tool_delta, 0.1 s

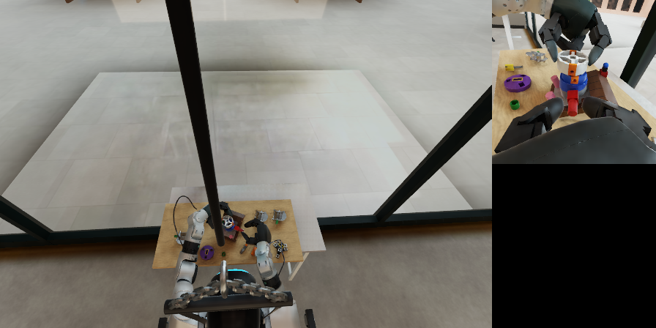R 8 895 413, -88 25 39, 37 -12 92, 23, tips -26 63 125, -26 93 122, -58 39 54. L -68 870 441, 79 52 -32, 37 2 93, 49, tips 16 49 128, 16 104 126, 46 35 50. Camera 1056, 1 75 66, 100 -1 0

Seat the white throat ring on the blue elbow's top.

R500500500500500500506t500501500i500499500 L494503500499499500452i500500500
